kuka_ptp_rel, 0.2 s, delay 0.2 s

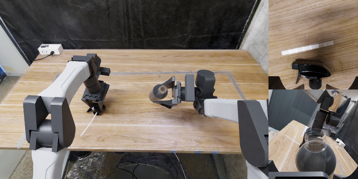R joints 3 123 74 34 -81 -43, 477 -61 129, 9 99 -4, 88 -6 48, 56. L joints -5 141 131 -70 1 7, 474 208 50, 18 -3 -98, -22 -98 -1, 47. Camera 34 21 635, 69 1 -73, 1 -100 -1

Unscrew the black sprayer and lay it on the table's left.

R: PTP_REL {A1 0.11, A2 -0.13, A3 2.98, A4 3.74, A5 0.05, A6 -7.00}
R: GRIP(14.7)
L: PTP_REL {A1 0.00, A2 0.13, A3 0.60, A4 -0.39, A5 0.01, A6 0.01}
L: GRIP(47.3)
